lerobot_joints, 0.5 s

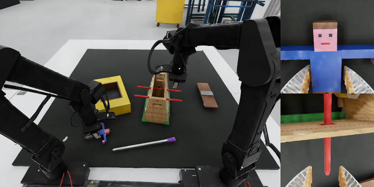R joints 26 103 84 -59 8 -58, 353 -142 149, 25 -3 -97, 96 -13 25, 25. L joints -25 79 29 -34 6 46, 169 190 16, 4 -13 -99, -95 -32 1, 32. Camera -208 -4 563, 76 3 -65, 4 -100 0
{"right_j1.pos": 26.5, "right_j2.pos": 102.8, "right_j3.pos": 84.3, "right_j4.pos": -59.0, "right_j5.pos": 7.6, "right_j6.pos": -58.2, "right_grip.pos": 27, "left_j1.pos": -25.0, "left_j2.pos": 78.9, "left_j3.pos": 28.7, "left_j4.pos": -33.6, "left_j5.pos": 6.0, "left_j6.pos": 45.9, "left_grip.pos": 35}

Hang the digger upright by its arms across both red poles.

{"right_j1.pos": 26.6, "right_j2.pos": 102.7, "right_j3.pos": 84.6, "right_j4.pos": -59.5, "right_j5.pos": 7.3, "right_j6.pos": -58.1, "right_grip.pos": 30, "left_j1.pos": -25.1, "left_j2.pos": 79.0, "left_j3.pos": 28.7, "left_j4.pos": -33.5, "left_j5.pos": 6.0, "left_j6.pos": 45.2, "left_grip.pos": 0}
